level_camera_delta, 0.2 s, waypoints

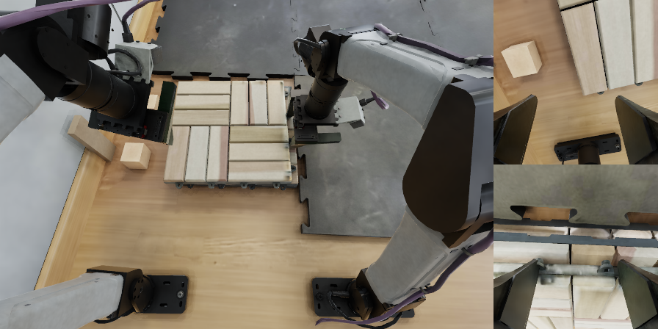R 115 496 314, 0 100 4, 0 4 -100, 87. L -196 385 235, 12 93 36, 97 -3 -25, 87. Camera 560, -1 92 40, 100 1 0

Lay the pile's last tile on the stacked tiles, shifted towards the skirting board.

R446501508499501515500 L488488488501501510500
